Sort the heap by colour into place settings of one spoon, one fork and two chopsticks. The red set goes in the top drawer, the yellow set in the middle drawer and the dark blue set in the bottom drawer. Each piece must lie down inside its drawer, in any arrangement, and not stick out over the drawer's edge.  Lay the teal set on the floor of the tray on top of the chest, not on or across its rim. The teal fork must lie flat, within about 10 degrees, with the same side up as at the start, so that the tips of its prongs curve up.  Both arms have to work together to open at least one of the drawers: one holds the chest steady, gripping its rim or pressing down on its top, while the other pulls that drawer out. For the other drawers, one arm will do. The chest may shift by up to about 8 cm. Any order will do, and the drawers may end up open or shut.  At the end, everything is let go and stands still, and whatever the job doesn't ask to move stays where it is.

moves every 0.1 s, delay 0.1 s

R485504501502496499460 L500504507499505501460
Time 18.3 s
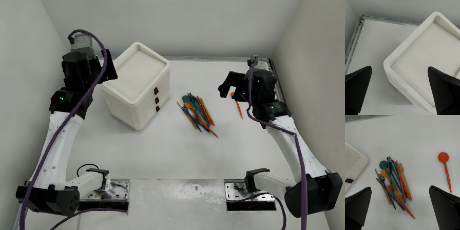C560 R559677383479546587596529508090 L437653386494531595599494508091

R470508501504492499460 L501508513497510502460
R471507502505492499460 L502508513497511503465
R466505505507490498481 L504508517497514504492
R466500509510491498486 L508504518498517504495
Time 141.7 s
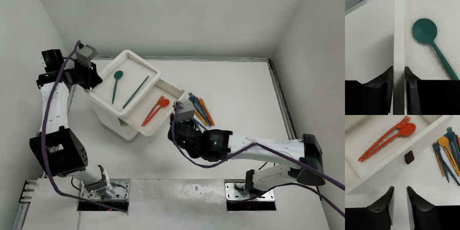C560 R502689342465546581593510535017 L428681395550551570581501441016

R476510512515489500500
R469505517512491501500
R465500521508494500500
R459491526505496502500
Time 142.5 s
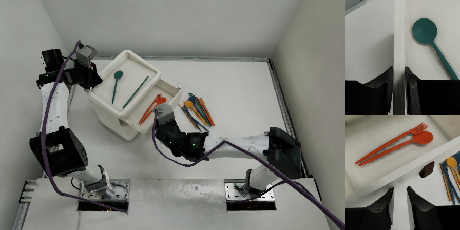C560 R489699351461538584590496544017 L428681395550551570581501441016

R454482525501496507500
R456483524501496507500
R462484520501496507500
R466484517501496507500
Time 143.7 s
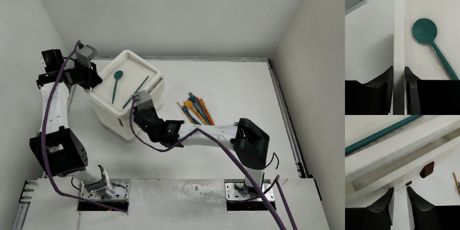C560 R470698363460537584590498544017 L428681395550551570581501441016

R484489507500496504500
R488490505500496503500
R490490504500496503500
R490490504500496503500
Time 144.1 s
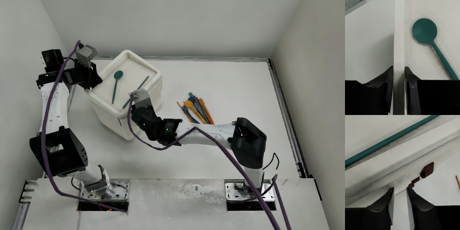C560 R468697364459536584590499544017 L428681395550551570581501441016

R490490504500496503500
R490490504500496503500
R491491503500497503500
R494494502500498502500
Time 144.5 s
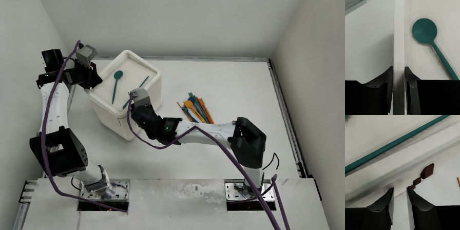C560 R466696365457536583589500546017 L428681395550551570581501441016

R496498500
hold
hold
hold
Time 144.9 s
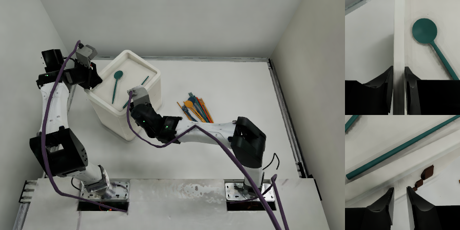C560 R465695365456535582588501547017 L428681395550551570581501441016

R508499494
R517498488
R525505486501498501516
R533511487501497502516
R528516494503494504512
R520520502505491506500
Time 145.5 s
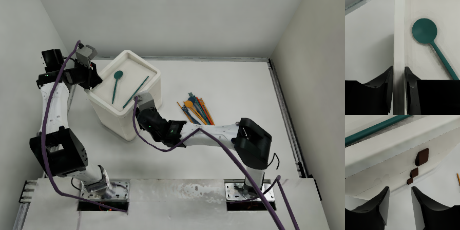C560 R472701362455538581587499549033 L428681395550551570581501441016

R513525507505489507500
R512529509505488507500
R508528509506487508500
R505531507506487507500
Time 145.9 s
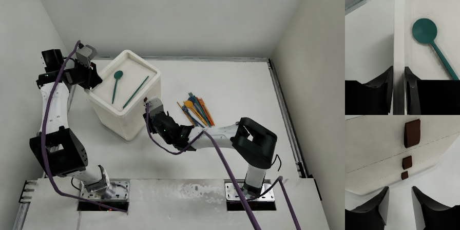C560 R478711364447534577582501557033 L428681395550551570581501441016

R505537505506487505500
R506535503505487504500
R506527502505488505500
R504518502505490506500
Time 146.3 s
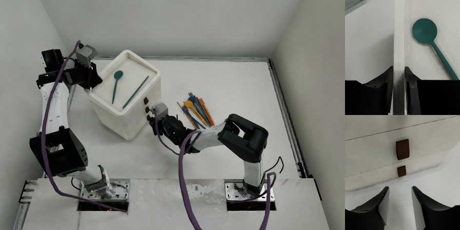C560 R480724367438531572576502565033 L428681395550551570581501441016

R503510500505492505500
R503509498504493504500
R504508497503494503500
R506509497502495502500
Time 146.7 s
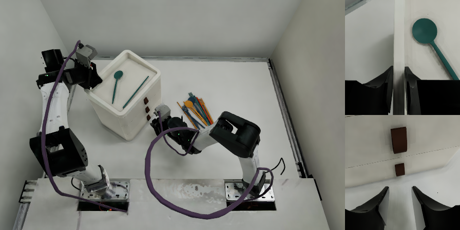C560 R481728368432526568571503570033 L428681395550551570581501441016

R508512497501496501500
R509512497501497500500
R508513496501497500500
R508513496501497500500
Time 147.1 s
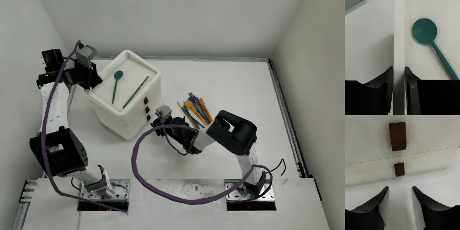C560 R481731369429524566569503573033 L428681395550551570581501441016

R508511496
R508508495
R508504495
R508503495
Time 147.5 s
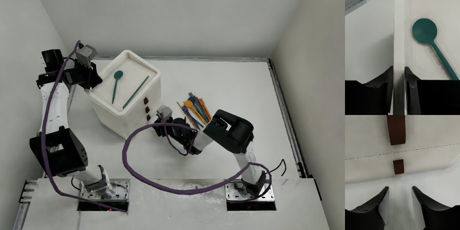C560 R481733370427523565567503574033 L428681395550551570581501441016

R508505495
R508505495
R507504496
R504500498
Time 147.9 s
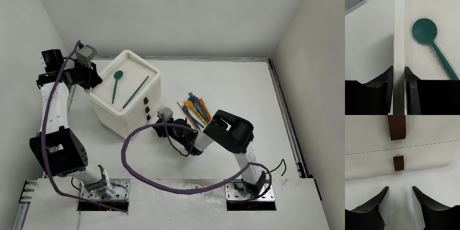C560 R483734369427524564567503574033 L428681395550551570581501441016

R501497500
R500496501
R500496501
R500496500
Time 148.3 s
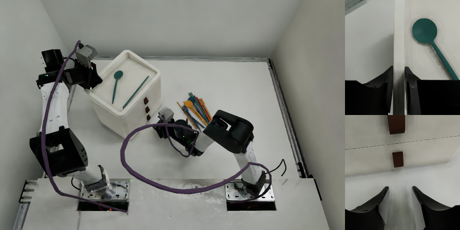C560 R483735368427524565567502574033 L428681395550551570581501441016

R500497500
R499497500
R499497500
R499497500
R499497500
R499497500
R490502507
R481507515500499500500
R474510520
R472518522499498499500
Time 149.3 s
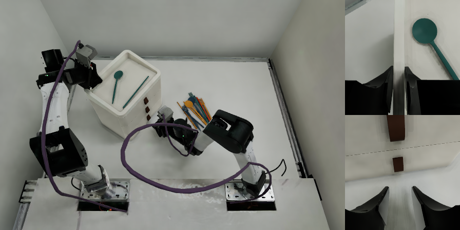C560 R481732370427521565567503574033 L428681395550551570581501441016

R481526515497498496500
R487526510496498494500
R489521508497499495500
R487516508497499496500
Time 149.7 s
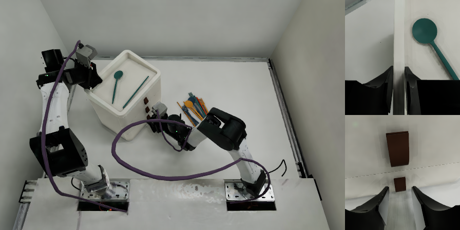C560 R475733375426519564566503575033 L428681395550551570581501441016

R490517506497499496500
R494519504497500496500
R495517503497500496466
R495516502498500497466
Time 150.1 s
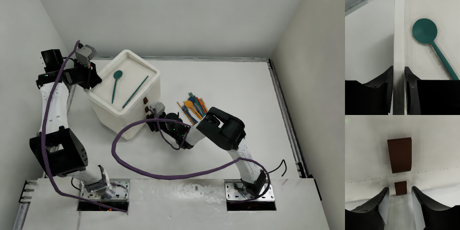C560 R473734376426521564566503575027 L428681396550551570581502441015

R496516502498500497479
R496515502498500497483
R497515502498500497483 L502500499
R499515501497500497483 L503501498
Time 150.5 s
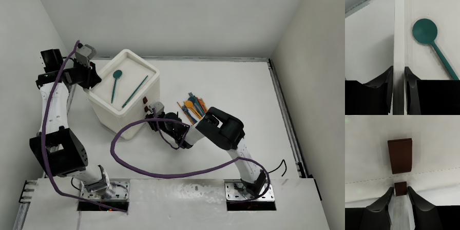C560 R472734377426520564566502575018 L427680396549551571581503442015

R513514491497500497490 L504502496
R526514483497500497490 L504503496498501498490
R539514474497500497490 L504503495497501498490
R548513467496500496490 L504503495497501498490
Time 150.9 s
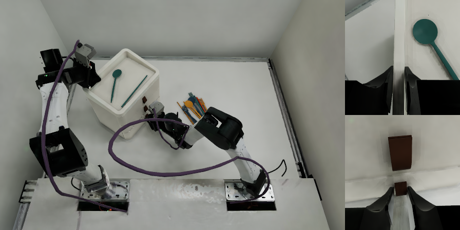C560 R473734376425518564565502576018 L427680397549550571581504442015

R543512470495500495490 L504503496498501498490
R543511471495500495490 L504503496498500498490
R541511472496500496490 L504503496498501498490
R541510472496500496490 L504503496
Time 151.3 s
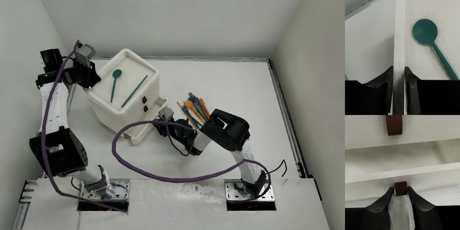C560 R483734370425519564565502576018 L427680396549550571581504442015

R537509475496500496490 L503502497
R533509478496500496490 L502502498
R530509480496500497490 L502501499
R527509482496501497490
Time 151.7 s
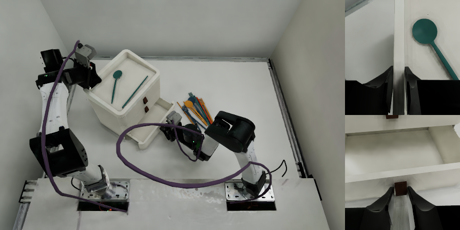C560 R491734364425519563565502576018 L427681396549551570581502441016

R521509486496501497490
R520509487496501497490
R519509487496501496490
R521509486496501496490
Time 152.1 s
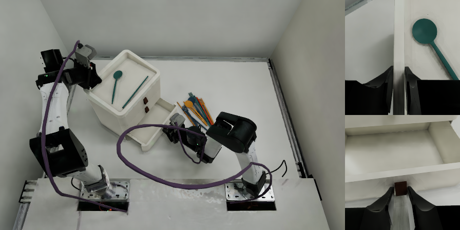C560 R494734362425518563564502576018 L428681395550551570581502441016

R521509486495501496490
R521508486496501496490
R520508487496501497490
R517509489496501497490
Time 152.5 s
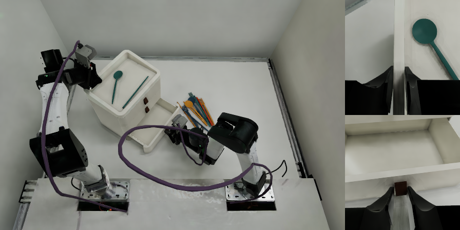C560 R497734360425519563565502576018 L428681395550551570581501441016

R515508491496501497490
R514508492496501497490
R514508492496501497490
R513508492496501497490
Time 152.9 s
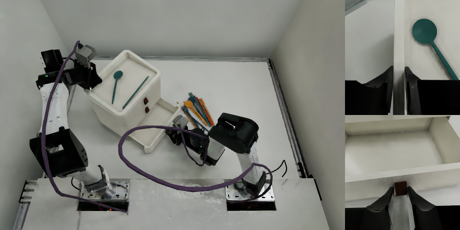C560 R498734360425519563565502576018 L428681395550551570581501441016

R512508493496501497490
R508508496496501497490
R505508498497501497490
R503508499497501498490
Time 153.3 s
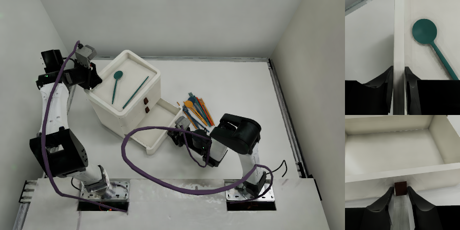C560 R500734358425520563564502576018 L428681395550551570581501441016

R503508499497501498490
R503507499497501498490
R503507499498501498490
R503507499498501498490
R503507499
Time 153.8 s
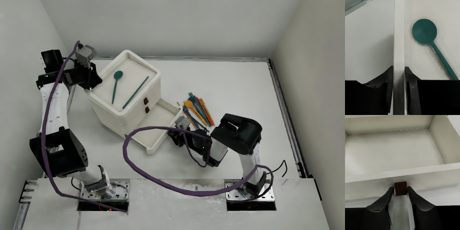C560 R500734358425521563565502576018 L428681395550551570581501441016

R502507499
R502507499
R502506499
R502505499
R502505500
R502505500
R502504500
R502504500
R502504500
R502504500
R502504500
R502504500
R502504500
R502504500
R502504500499500499517
R502504500499500499517
R502504500499500499516
R490480505506498505500
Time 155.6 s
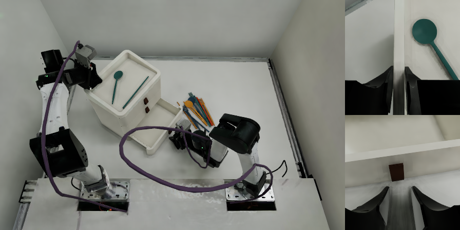C560 R503741357428530563567504574032 L428681395550551570581501441016

R490479505507497505500
R490479505507498505500
R490480505506498505500
R498473500506498505500
R506466495506498505500
R516460491505498504500
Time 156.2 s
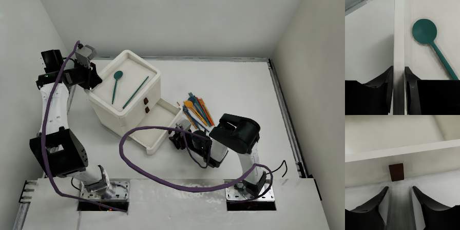C560 R504740357428530563567503574033 L428681395550551570581501441016

R522459489504498503500
R526472500498498497500
R530487509493498491500
R534503516487498485500
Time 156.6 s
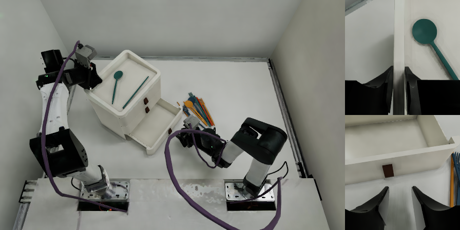C560 R512730357430529566569502572033 L428681395550551570581501441016

R534511516483497481500
R517509508487494486500
R517508506486493486500
R519509505486493486500
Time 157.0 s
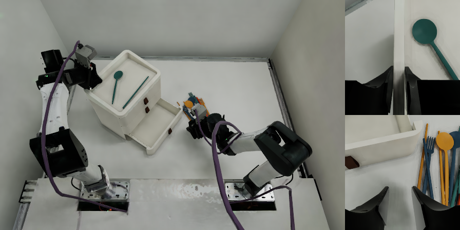C560 R524731365440548564573501568033 L428681395550551570581501441016

R514503507489494489500
R514497512492495491500
R510496508493495492500
R509496508493494493500
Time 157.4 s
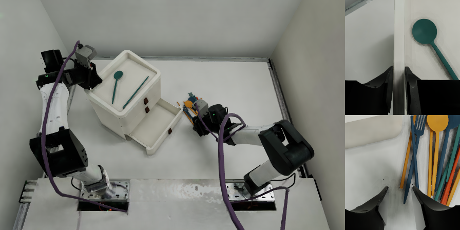C560 R532735368448565556573500568033 L428681395550551570581501441016

R507496510495495495500
R504497508496495496500
R501499506497495497481
R498499505497495498481
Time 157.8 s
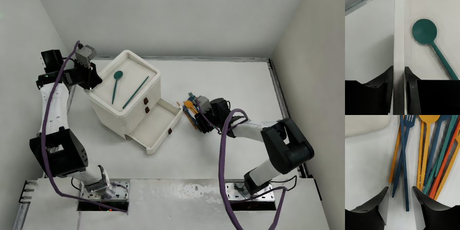C560 R537735370453572551573499568031 L428681395550551570581501441016

R498496508498495499486
R498495511499496500500
R497495511499496500500
R496495510500496500500
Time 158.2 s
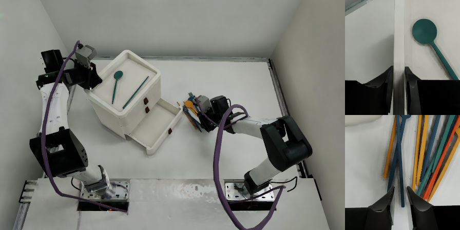C560 R539736370457577547572499569015 L428681395550551570581501441016

R493494508501496501500
R492493507502496502500
R490493508502496503500
R490492509503497504500
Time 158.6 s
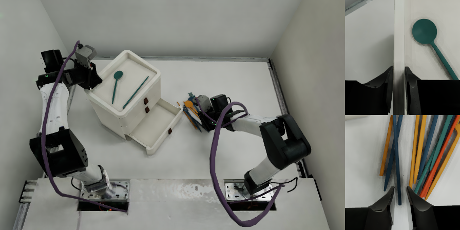C560 R540737370458579544572499569015 L428681395550551570581501441016

R489491510504497504500
R489492509504497504500
R489492509504497504500
R491493508503497504500
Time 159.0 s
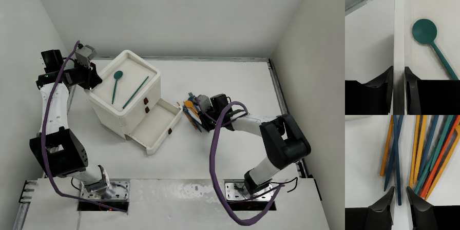C560 R540736371458579544571499570015 L428681395550551570581501441016

R493495506503498503500
R496497504
R498498502
hold
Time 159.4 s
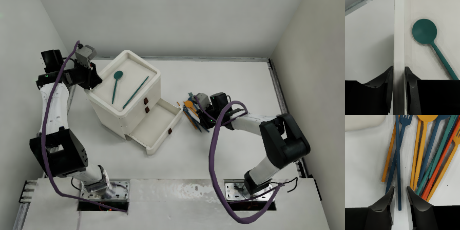C560 R538735373454577545570500572015 L428681395550551570581501441016

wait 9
R502506499498500499500
R503510498497500498500
R503514497496500498500
R503515496496499497500
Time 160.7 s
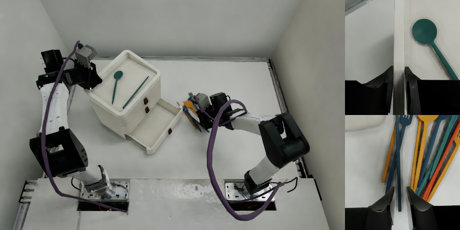C560 R538736372455577544570500572015 L428681395550551570581501441016

R503514496496499498500
R503513496496500498500
R503514496496500498500
R503514496496500498500
